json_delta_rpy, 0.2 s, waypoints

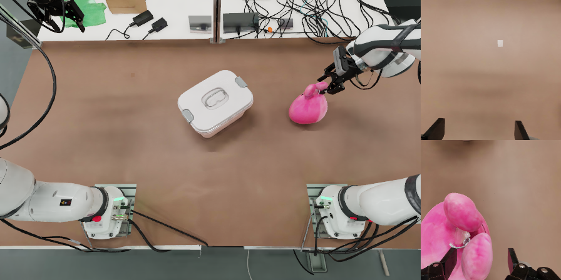R 522 -487 163, 3 37 -93, 100 -7 0, 66. L 598 554 417, -9 2 -100, 3 -100 -2, 84. Camera -6 35 932, 32 1 -95, 0 -100 -1

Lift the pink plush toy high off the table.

{"right": {"position": {"x": -3.7, "y": 2.8, "z": 1.3}, "rotation": {"roll": 0.0, "pitch": -0.1, "yaw": 0.4}, "grip": 0.30}}
